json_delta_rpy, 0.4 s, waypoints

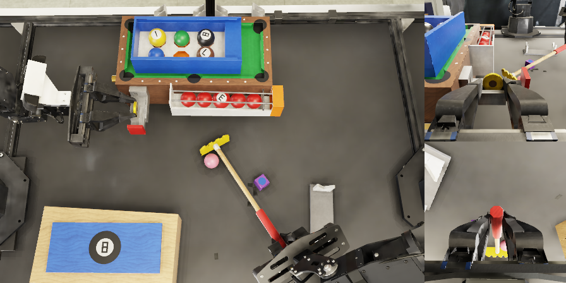R -90 -117 74, 30 18 -94, -49 87 1, 13. L 154 153 116, -2 -100 0, -100 2 0, 25. Camera -144 -2 782, 33 0 -95, -1 -100 -1

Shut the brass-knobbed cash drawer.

{"right": {"position": {"x": -10.6, "y": -3.0, "z": 1.8}, "rotation": {"roll": -0.3, "pitch": 0.5, "yaw": -0.4}, "grip": 0.00}, "left": {"position": {"x": -0.1, "y": 0.0, "z": 0.1}, "grip": 0.00}}
